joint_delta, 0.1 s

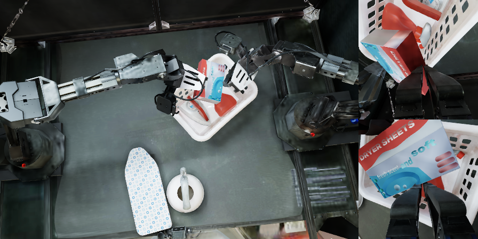R joints -37 -26 44 22 47 -5, 122 -192 164, 3 51 -86, 74 -59 -32, 0. L joints 13 25 -22 4 59 130, 141 -98 180, 15 -43 -89, 52 80 -30, 0. Camera -194 -23 1018, 24 -2 -97, -11 -99 -1

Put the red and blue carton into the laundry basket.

R497493514495496514500 L484521477494496512500
